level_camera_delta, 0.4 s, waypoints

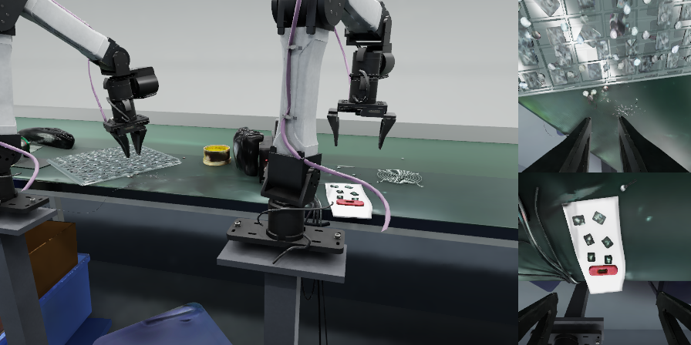R 222 201 816, -1 100 0, 97 1 -24, 89. L -341 268 974, 7 99 8, 76 -11 64, 24. Camera 337, 0 32 95, 100 0 0

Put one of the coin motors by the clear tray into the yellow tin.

R500499501499500500501 L499524493497496502499
